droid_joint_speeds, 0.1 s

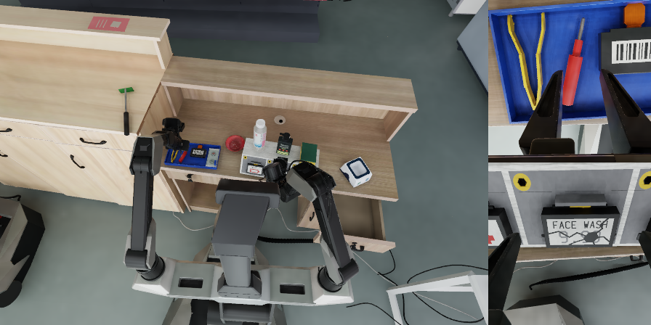R joints 36 131 -49 -41 -35 27, 408 -147 87, 76 -11 -64, -15 -99 -1, 95. L joints -1 143 -104 17 -1 6, 532 314 78, 45 -4 -89, -11 -99 -1, 30. Camera -152 -27 1104, 51 3 -86, 6 -100 -1

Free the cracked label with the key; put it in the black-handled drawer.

[0.00, 0.00, 0.00, 0.00, 0.00, 0.00, 0.09, 0.11, -0.14, 0.92, -1.25, -0.36, 0.33, 0.70]
